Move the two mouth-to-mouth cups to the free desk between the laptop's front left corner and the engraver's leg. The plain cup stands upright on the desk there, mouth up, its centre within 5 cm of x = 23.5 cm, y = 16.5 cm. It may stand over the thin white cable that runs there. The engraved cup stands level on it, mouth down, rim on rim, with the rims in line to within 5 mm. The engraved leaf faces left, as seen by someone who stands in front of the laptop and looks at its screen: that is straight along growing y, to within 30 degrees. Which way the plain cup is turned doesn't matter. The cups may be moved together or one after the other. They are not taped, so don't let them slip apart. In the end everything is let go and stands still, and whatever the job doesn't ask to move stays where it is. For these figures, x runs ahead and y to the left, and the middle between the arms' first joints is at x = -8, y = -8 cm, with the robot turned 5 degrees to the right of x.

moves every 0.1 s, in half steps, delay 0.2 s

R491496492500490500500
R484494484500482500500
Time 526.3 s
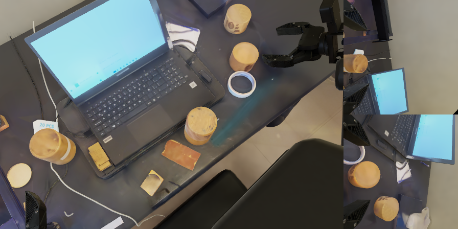C571 R567662363428558538550506586108e611650259 L417625255468525591594498534108e492641145

R473490472501468498500
R462488460501456498500e560470521
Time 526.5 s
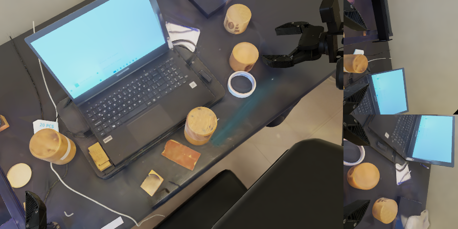C571 R566661362427558535547506588108e612650259 L417625255468525591594498534108e492641145

R459488458503452499500e567464529
R463494455501452498500
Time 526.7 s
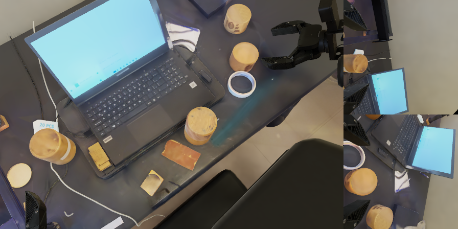C571 R562660358422558525534505594108e616648261 L417625255468525591594498534108e492641145

R461494454498450499500
R458492455500450500500
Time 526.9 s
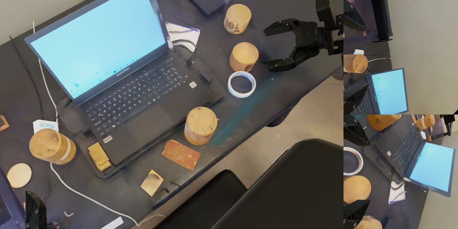C571 R558658354419557512517504598108e622645264 L417625255468525591594498534108e492641145

R456492458503450499500e542458555
R455494455502450501500e543450561
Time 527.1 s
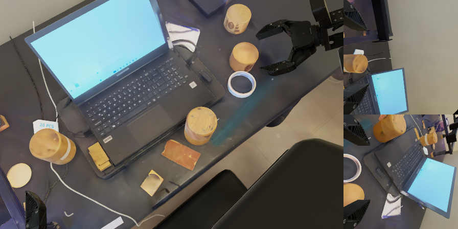C571 R554658349418557497499504600108e625642269 L417625255468525591594498534108e492641145

R463502455501450498500
R461502454500450500500
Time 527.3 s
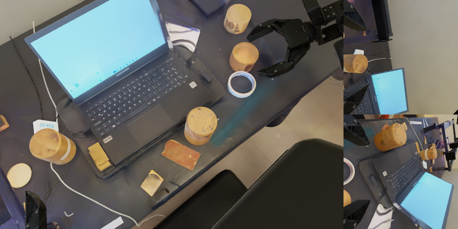C571 R549656344419557483481503598108e628639274 L417625255468525591594498534108e492641145

R457498456500450500500e504460575
R456498458502450501500e503452582
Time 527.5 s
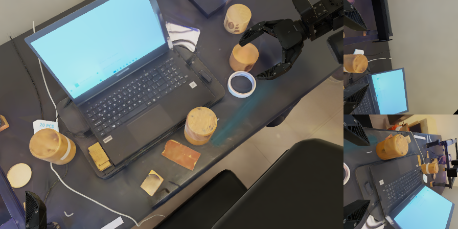C571 R545656339424557469464503593108e630635281 L417625255468525591594498534108e492641145

R460506459501448498500
R457506456500448500500
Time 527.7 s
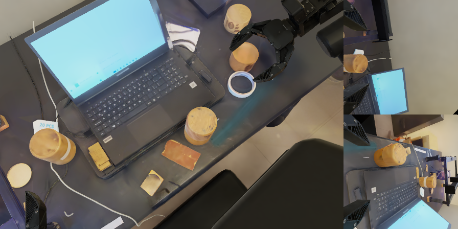C571 R540656335430556456448502585108e629632288 L417625255468525591594498534108e492641145

R453502459502450501500e455478573
R453502459502450501500e448478569
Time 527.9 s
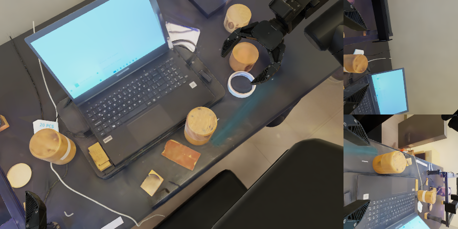C571 R537656330440557444433502574108e627629295 L417625255468525591594498534108e492641145

R459508460502450501500
R456506458501450503500
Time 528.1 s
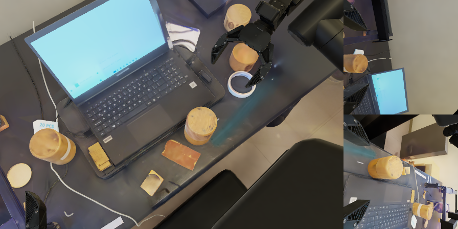C571 R532657325450556434421501561108e622627302 L417625255468525591594498534108e492641145

R456506461499452502500e438450574
R464508468501456498500e435444572
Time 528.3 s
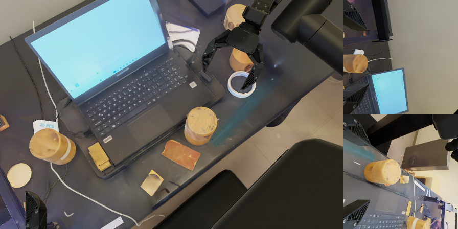C571 R528658321462556426411501546108e616625309 L417625255468525591594498534108e492641145

R475510480504468498500
R482506488503478499500
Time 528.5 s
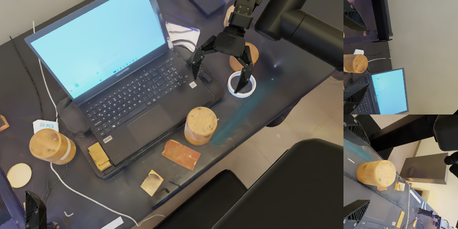C571 R524658316475555420405500530108e610621315 L417625255468525591594498534108e492641145

R490502493500490500500
R497500498
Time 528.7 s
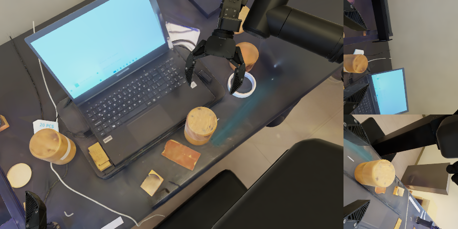C571 R522659315483556419402500520108e605617320 L417625255468525591594498534108e492641145

hold
hold
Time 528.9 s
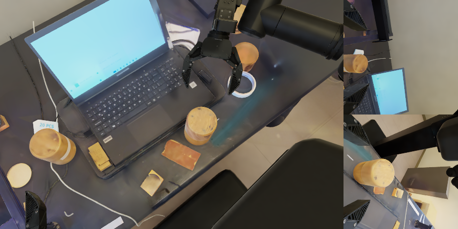C571 R521659314486556418402500518108e603616321 L417625255468525591594498534108e492641145

hold
R501510491
R501520484
R503542471
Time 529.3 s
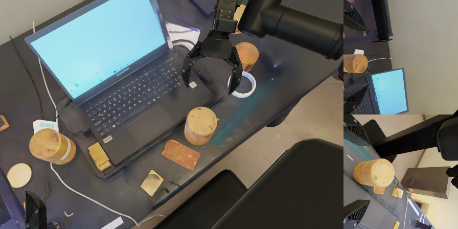C571 R521659314485556418402500518108e603616321 L417625255468525591594498534108e492641145

R501556460e507500497
R500564454e504502498
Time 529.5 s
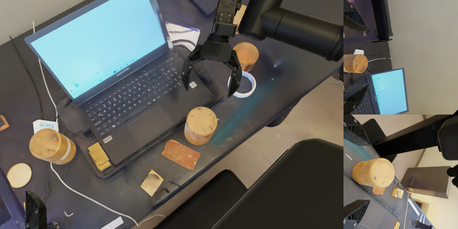C571 R521662312485556419402500518108e604617320 L417625255468525591594498534108e492641145

R501564455
R498558460
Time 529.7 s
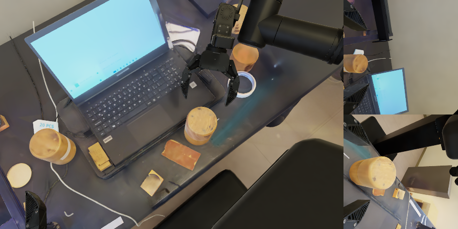C571 R521668308484556419402499518108e605618320 L417625255468525591594498534108e492641145

R498554457
R496542463
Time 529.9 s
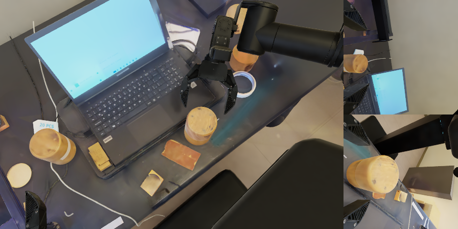C571 R520674304485556419402500518108e605619319 L417625255468525591594498534108e492641145

R496534466
R497520476e498496503
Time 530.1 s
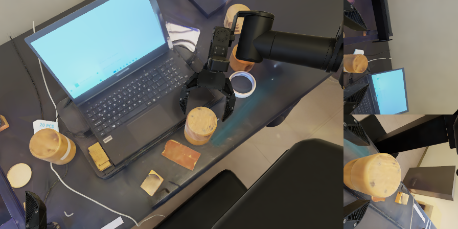C571 R520679300485556419402500518108e604620318 L417625255468525591594498534108e492641145

R499514480e497492508
R502506494500498500460
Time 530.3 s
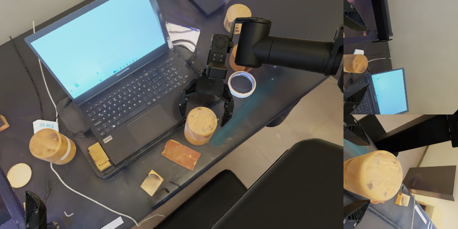C571 R519682297485556418402500518108e604621318 L417625255468525591594498534108e492641145

R501502498500498500460
R500500500500500500460
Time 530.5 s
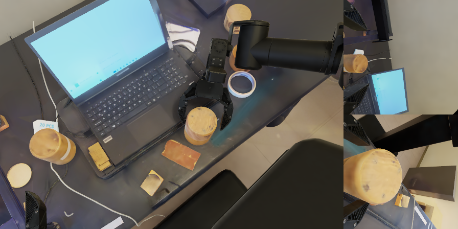C571 R519683296485556418402500518106e604621318 L417625255468525591594498534108e492641145

R499500497500500500460
R499500497500500500460
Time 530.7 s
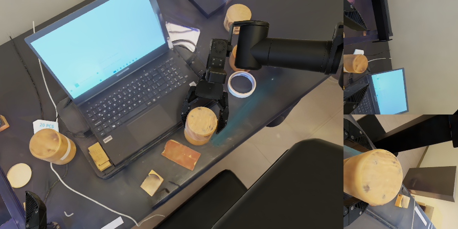C571 R519683296485556418402500518087e604620318 L417625255468525591594498534108e492641145

R500500500500500500460
R500500500500500500460
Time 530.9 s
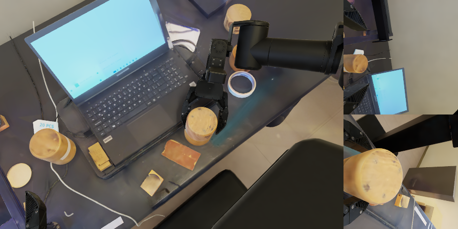C571 R519683296485556418402500518086e604620318 L417625255468525591594498534108e492641145

R502486497
R505470496
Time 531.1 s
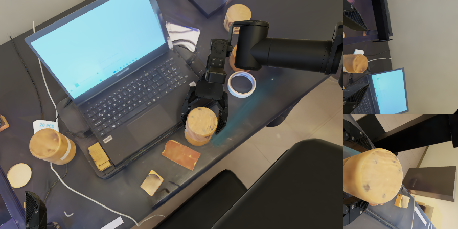C571 R519683296485556418402500518086e604620318 L417625255468525591594498534108e492641145

R503456495
R501448496
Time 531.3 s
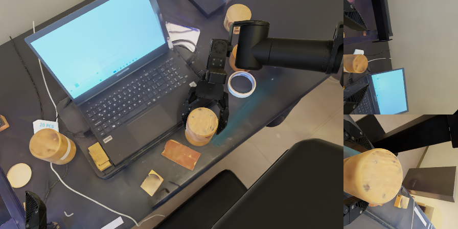C571 R520681295486556418402501518086e605620318 L417625255468525591594498534108e492641145

R499466497
R499486502
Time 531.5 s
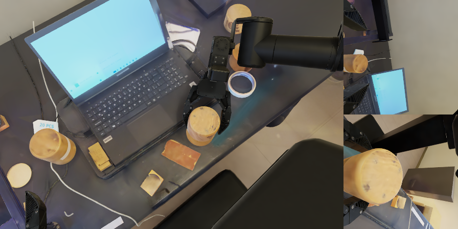C571 R520677294486556418402501518086e607618319 L417625255468525591594498534108e492641145

R499496502
R497496501
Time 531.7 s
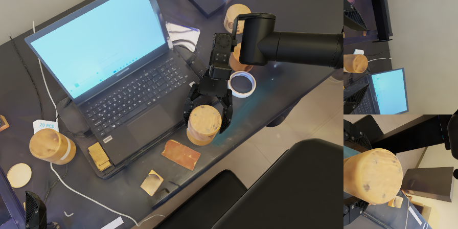C571 R521674294486556418402500517086e608616319 L417625255468525591594498534108e492641145

R497496501
hold
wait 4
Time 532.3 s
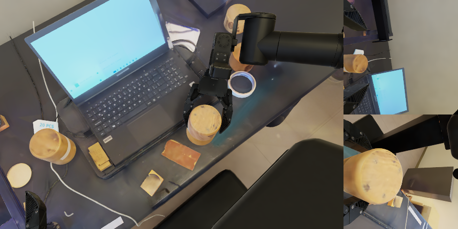C571 R520674294486556418402500518086e608616319 L417625255468525591594498534108e492641145

R490496493500506500490
R477492487502512501490
R460484470500522500490
R443482459500532500490
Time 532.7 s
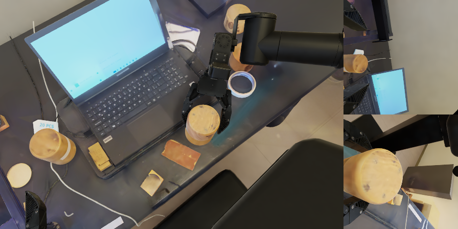C571 R518673294482556419402500521086e609615319 L417625255468525591594498534108e492641145

R431484448499538502490
R427490443500542500490
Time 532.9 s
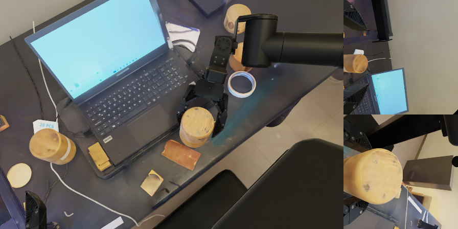C571 R513672291474556422405500531086e611614319 L417625255468525591594498534108e492641145

R425496440498544499490
R425498440497544501490e502532479
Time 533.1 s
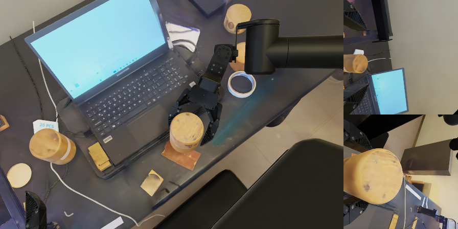C571 R504671287461556427411499546086e613614318 L417625255468525591594498534108e492641145

R424498437497542501490e490546476
R422494433497542501490
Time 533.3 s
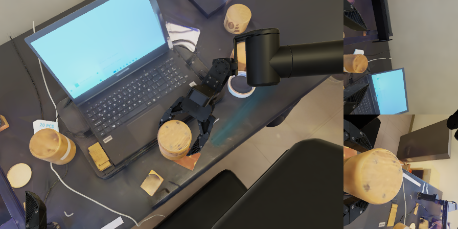C571 R496671282449557435421499561086e614615317 L417625255468525591594498534108e492641145

R421494435497542501490
R420494436498544503490
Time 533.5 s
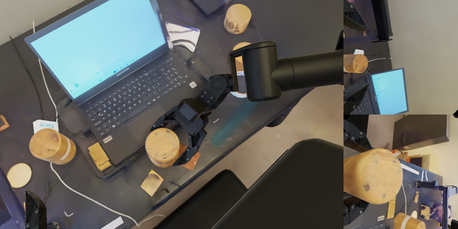C571 R488671277439557445433500574086e613620315 L417625255468525591594498534108e492641145

R420492436498544503490
R421492432496542502490
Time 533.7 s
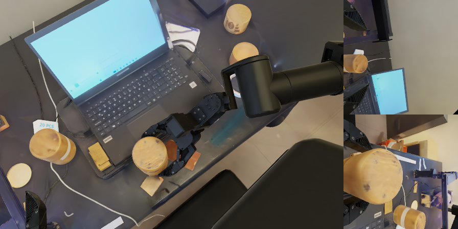C571 R479671273430557456446499584086e608626312 L417625255468525591594498534108e492641145

R418490432496542502490e410608383
R419492433496544502490e406600357
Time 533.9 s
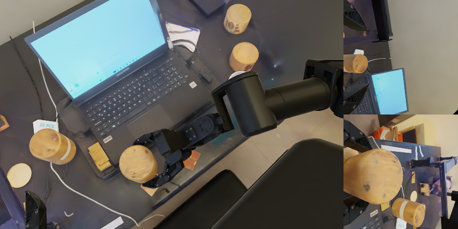C571 R471671268424557469462498592086e601635306 L417625255468525591594498534108e492641145

R419490433493546503490
R419496433493544503490
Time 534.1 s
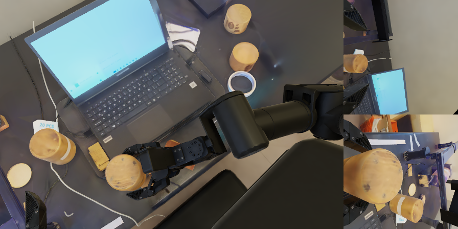C571 R463671263420557483477497597086e592645295 L417625255468525591594498534108e492641145

R422498433494542501490
R425500432496542499490
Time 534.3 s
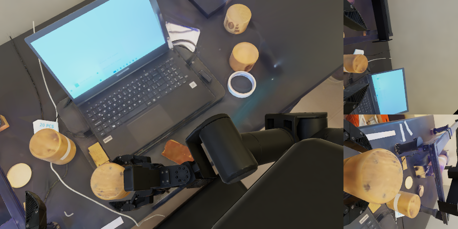C571 R455670259417556497495498600086e582652280 L417625255468525591594498534108e492641145

R435516439494538501490
R440532452499532502490
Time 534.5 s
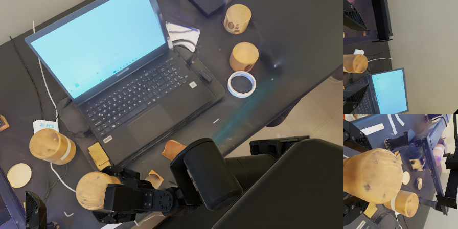C571 R447670254417556510512499599086e574654268 L417625255468525591594498534108e492641145

R462550477504518498490e395436620
R475558498510508500490e423444588
